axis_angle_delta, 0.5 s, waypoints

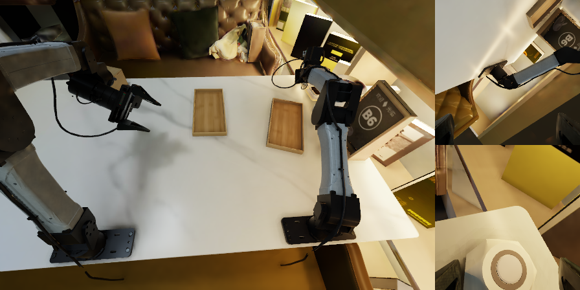R 685 -529 41, 67 -53 -52, -39 -84 36, 73. L 291 155 189, -20 -86 -46, 58 -49 66, 79. Camera -77 -2 559, 57 -6 -82, -7 -100 2

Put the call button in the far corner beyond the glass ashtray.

right position: -1.3 1.5 5.1; rotation: 0.27 -0.76 -0.59 0.9; gripper: 7.5
left position: 0.0 0.0 0.0; rotation: -0.28 0.86 0.43 0.1; gripper: 7.9
